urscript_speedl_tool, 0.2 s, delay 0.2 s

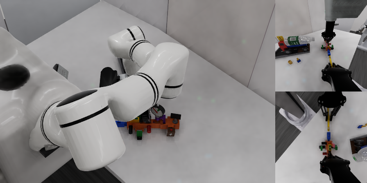R 33 953 721, 18 98 0, 0 0 100, 8. L -137 976 722, 76 65 -1, -1 0 -100, 8. Camera 1012, 0 75 66, 100 0 0

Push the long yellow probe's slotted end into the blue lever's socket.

speedl(in_tool([0.000, 0.000, 0.000, 0.00, 0.00, 0.00]), a=5) # right
rq_move(255) # right
speedl(in_tool([0.012, 0.001, 0.016, 0.00, 0.00, 0.00]), a=5) # left
rq_move(255) # left
